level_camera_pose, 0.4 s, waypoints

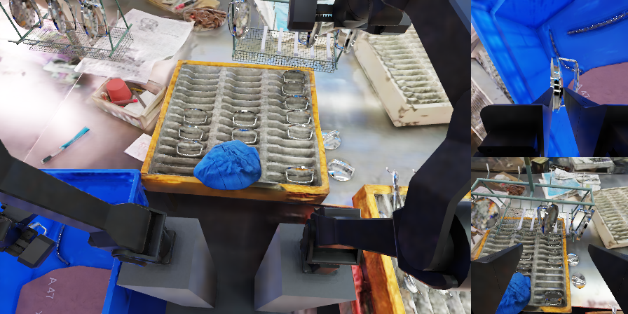R 183 259 463, 5 66 75, 100 -1 -6, 86. L -505 610 168, -34 93 17, 84 38 -40, 11. Camera 737, 0 84 54, 100 -1 0
R546565366505566575600499494086 L374652292466593517584538460011

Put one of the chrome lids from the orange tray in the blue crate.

R546565366505566575600500494086 L371670257464593507592537487004
